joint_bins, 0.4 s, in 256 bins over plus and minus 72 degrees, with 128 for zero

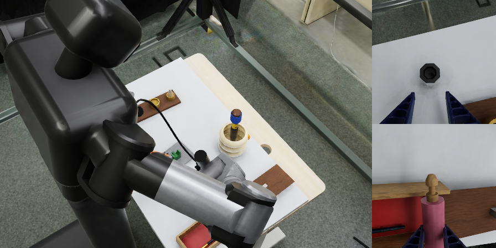R joints -57 -66 95 -115 -29 49 -96, 306 -243 98, 27 9 -96, 95 13 28, 21. L joints 3 22 -38 -99 -27 95 -28, 202 328 50, 18 66 -73, 97 -26 0, 36. Camera -134 -641 1369, 32 47 -83, 83 -56 0

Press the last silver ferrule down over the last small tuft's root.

128 128 128 128 128 128 128 0 126 129 131 139 130 118 126 104
